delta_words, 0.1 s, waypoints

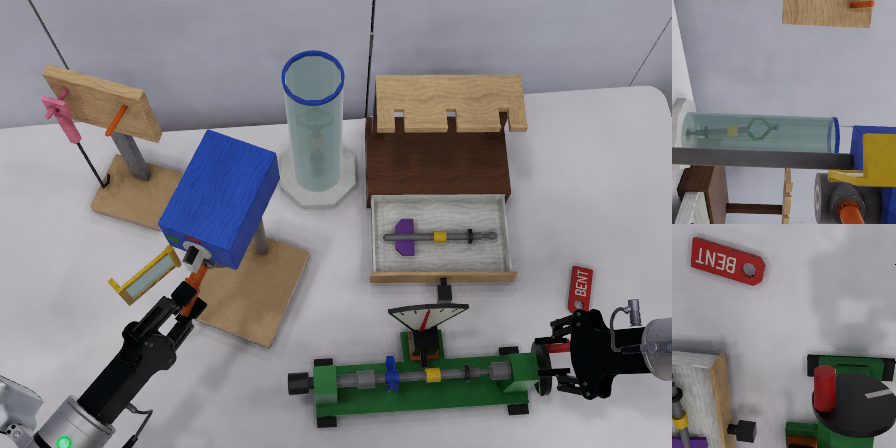R 235 784 179, -51 85 15, 5 20 -98, 27. L -152 711 217, 60 -3 80, -9 -99 4, 32. Camera 914, 0 92 39, 100 0 0

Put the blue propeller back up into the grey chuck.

R left 43 down 7 near 8 tipaway 1 ccw 1 open 1 L right 1 tipleft 1 close 11
